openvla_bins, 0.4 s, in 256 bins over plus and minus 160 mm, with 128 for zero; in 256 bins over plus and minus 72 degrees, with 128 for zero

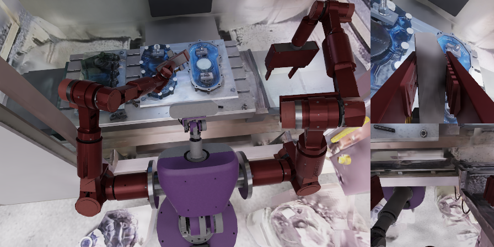R 398 -203 891, 2 46 89, 100 -8 2, 92. L -46 -354 1129, 11 -48 87, 86 -38 -33, 19. Camera 1099, -2 -45 -89

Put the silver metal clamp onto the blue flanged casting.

128 128 128 128 128 128 255 109 124 122 130 126 116 0
